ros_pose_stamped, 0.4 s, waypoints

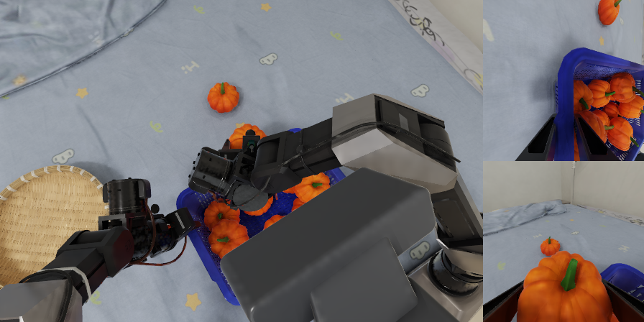R 401 -116 146, 65 -40 -64, -53 -85 -2, 76. L 324 72 90, -3 -54 -84, -3 -84 54, 17. Camera 176 46 747, 31 -20 -93, -54 -84 0
right_pose: {position: {x: 0.4007, y: -0.1161, z: 0.1455}, orientation: {x: 0.870, y: -0.255, z: 0.409, w: 0.110}}
right_gripper: {position: 0.0761}
left_pose: {position: {x: 0.3235, y: 0.0724, z: 0.0900}, orientation: {x: 0.959, y: -0.020, z: -0.009, w: 0.284}}
left_gripper: {position: 0.0169}

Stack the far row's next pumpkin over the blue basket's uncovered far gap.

right_pose: {position: {x: 0.3414, y: -0.0548, z: 0.1272}, orientation: {x: 0.875, y: -0.239, z: 0.408, w: 0.109}}
right_gripper: {position: 0.0350}
left_pose: {position: {x: 0.3237, y: 0.0723, z: 0.0900}, orientation: {x: 0.959, y: -0.020, z: -0.009, w: 0.284}}
left_gripper: {position: 0.0000}
